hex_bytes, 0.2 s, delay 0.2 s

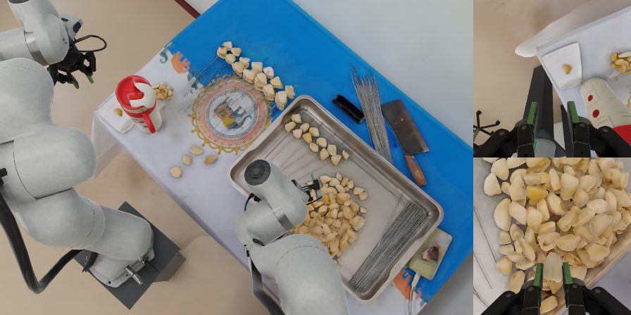R 173 1284 191, 37 92 -10, 17 -18 -97, 27. L -460 1166 554, 7 98 -16, 92 0 39, 41. Camera 1363, 0 97 26, 100 0 0

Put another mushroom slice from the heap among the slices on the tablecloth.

800800800800800800B328008008008008008008CE
